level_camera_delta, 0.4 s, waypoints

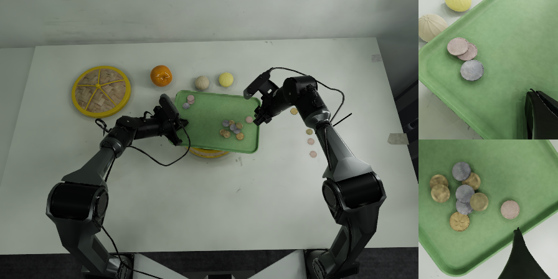R 150 778 389, -24 95 19, 67 1 75, 36. L -97 831 376, 64 66 39, 52 0 -85, 0. Camera 912, -2 93 36, 100 2 0

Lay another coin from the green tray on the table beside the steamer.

R479511492501501500499 L500500500
